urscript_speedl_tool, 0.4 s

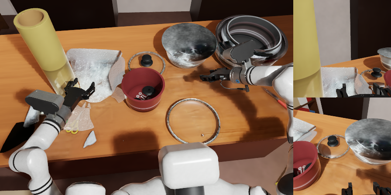R 238 647 538, -40 70 59, 85 3 53, 47. L -232 633 483, 23 25 94, 97 4 -25, 62. Camera 816, 0 83 55, 100 0 0

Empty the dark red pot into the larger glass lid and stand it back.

speedl(in_tool([0.049, -0.085, 0.061, 0.15, -0.11, -0.09]), a=5) # right
rq_move(63) # right
speedl(in_tool([0.000, 0.000, 0.000, 0.00, 0.00, 0.00]), a=5) # left
rq_move(0) # left
